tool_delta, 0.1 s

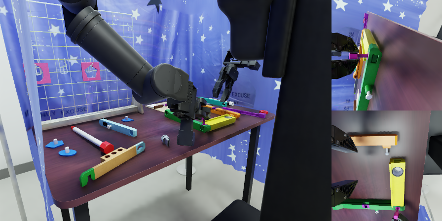R 252 189 883, -39 87 -29, -71 -49 -51, 57. L 142 218 685, 41 47 78, -90 10 42, 16. Camera 281, 0 27 96, 100 1 0

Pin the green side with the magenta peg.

R500500500500500500501 L518501502499503500484
